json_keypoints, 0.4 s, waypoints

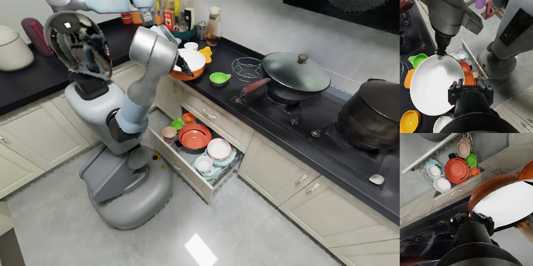R 481 -74 738, 57 -13 -81, 42 89 16, 9. L 397 99 775, -5 -33 -94, -87 49 -12, 43. Camera -108 -725 1334, 43 43 -79, 72 -70 1
{"right": {"points": [411.9, -59.1, 835.0, 474.5, -87.3, 735.5, 486.7, -61.3, 740.0]}, "left": {"points": [403.5, 138.9, 888.3, 369.8, 114.3, 771.4, 424.5, 83.6, 779.2]}}

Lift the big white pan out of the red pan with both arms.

{"right": {"points": [457.2, -53.8, 829.1, 522.1, -79.1, 730.9, 530.9, -61.5, 734.2]}, "left": {"points": [453.4, 144.0, 877.5, 438.3, 107.8, 763.7, 455.5, 97.8, 766.3]}}
